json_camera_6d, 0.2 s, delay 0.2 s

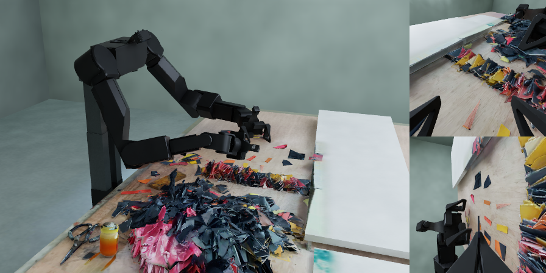R 168 43 1860, 62 12 78, -16 99 -2, 1. L 224 16 1996, 28 58 -76, -95 5 -30, 89. Camera 812, 0 -94 -34
{"right": {"position": [0.168, 0.043, 1.860], "rotation": [0.768, 0.107, -0.631, -0.156, 0.987, -0.023], "gripper": 0.001}, "left": {"position": [0.224, 0.016, 1.996], "rotation": [0.136, -0.811, -0.569, -0.951, 0.054, -0.305], "gripper": 0.089}}

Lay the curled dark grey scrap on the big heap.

{"right": {"position": [0.151, 0.060, 1.814], "rotation": [0.724, 0.167, -0.669, -0.243, 0.970, -0.021], "gripper": 0.000}, "left": {"position": [0.240, 0.015, 2.007], "rotation": [0.194, -0.805, -0.560, -0.897, 0.086, -0.434], "gripper": 0.089}}
